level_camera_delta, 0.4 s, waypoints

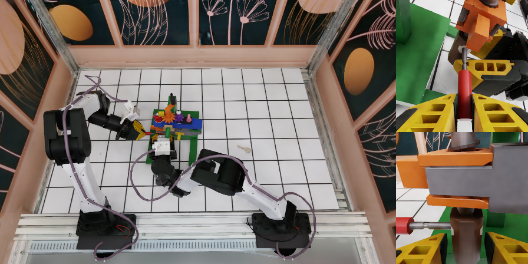R -132 885 483, -9 1 100, 100 3 9, 34. L -206 860 483, 86 51 -10, 11 -35 -93, 11. Camera 967, 1 87 49, 100 -1 0

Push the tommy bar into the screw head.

R500501498500500499501 L499508495494502503489
